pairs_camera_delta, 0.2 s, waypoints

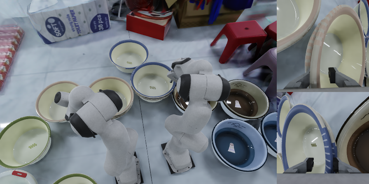R 271 -68 1376, -48 32 81, 81 51 28, 38. L -344 99 1276, 42 24 87, 72 -67 -16, 24. Camera 1293, 0 -54 -84

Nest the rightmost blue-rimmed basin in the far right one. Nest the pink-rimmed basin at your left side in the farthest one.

R: position x=+6 y=+1 z=-5 rotation rx=+0.1 ry=-0.2 rz=-0.1 grip=+16 | L: position x=-6 y=+2 z=-7 rotation rx=-0.1 ry=+0.6 rz=+0.3 grip=+16
